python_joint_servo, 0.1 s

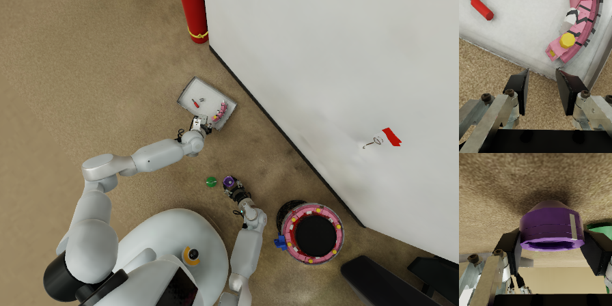R joints -42 87 -3 52 151 -5 47, 328 112 24, 4 71 -70, -100 6 0, 58. L joints 44 -52 3 -73 -89 13 -45, 446 420 68, 40 25 -88, 63 -77 6, 34. Camera 382 164 1267, 4 5 -100, 76 -65 0
right.servo_j([-0.738, 1.515, -0.048, 0.903, 2.633, -0.091, 0.813])
right.gripper.move(0.058)
left.servo_j([0.774, -0.908, 0.046, -1.277, -1.557, 0.219, -0.783])
left.gripper.move(0.034)

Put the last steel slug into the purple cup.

right.gripper.move(0.045)
left.servo_j([0.751, -0.945, -0.007, -1.198, -1.577, 0.133, -0.797])
left.gripper.move(0.035)
